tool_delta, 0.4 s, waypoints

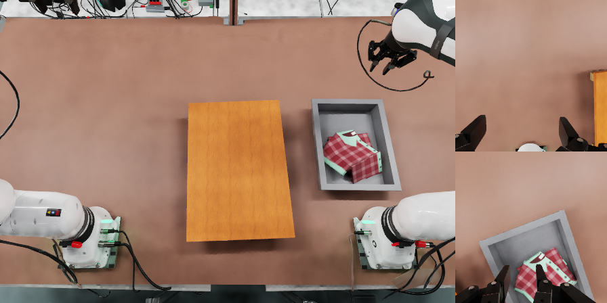R 479 727 551, 3 100 -2, 94 -3 -33, 36. L -459 560 615, 3 99 -11, 99 -4 -12, 90. Camera 1038, -1 94 35, 100 1 0

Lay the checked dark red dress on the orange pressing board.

R393470635504501541500
